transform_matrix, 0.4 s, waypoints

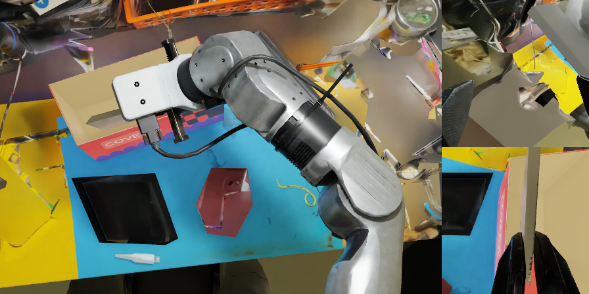R 310 39 101, -12 60 -79, 94 34 11, 7. L 160 354 254, 70 -40 -59, -47 -88 4, 82. Camera 134 6 846, 17 -9 -98, 0 -100 9
right matrix: -0.334 0.935 -0.118 0.310 0.729 0.336 0.596 0.039 0.597 0.114 -0.794 0.101; gripper: 0.007
left matrix: 0.540 -0.466 0.701 0.160 -0.245 -0.884 -0.399 0.354 0.806 0.044 -0.591 0.254; gripper: 0.082

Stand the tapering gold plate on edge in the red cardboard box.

right matrix: -0.337 0.934 -0.120 0.310 0.735 0.340 0.587 0.037 0.589 0.109 -0.801 0.098; gripper: 0.000
left matrix: 0.539 -0.466 0.701 0.160 -0.245 -0.883 -0.399 0.354 0.806 0.043 -0.591 0.254
